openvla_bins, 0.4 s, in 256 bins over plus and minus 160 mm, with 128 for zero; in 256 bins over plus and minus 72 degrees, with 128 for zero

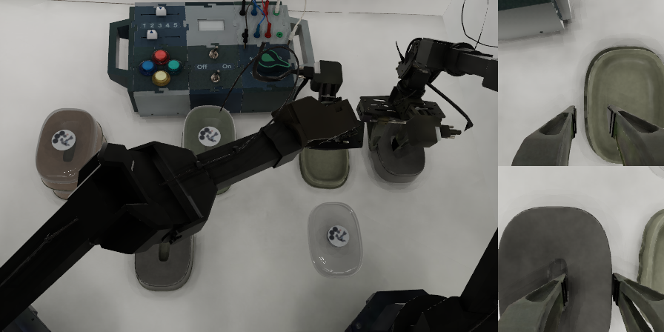R 261 -41 840, -15 69 71, -99 -4 -17, 38. L 109 -50 809, -8 7 99, 99 8 8, 26. Camera 767, 8 -39 -92

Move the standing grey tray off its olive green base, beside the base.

128 130 133 128 128 128 104 128 128 128 128 128 128 97
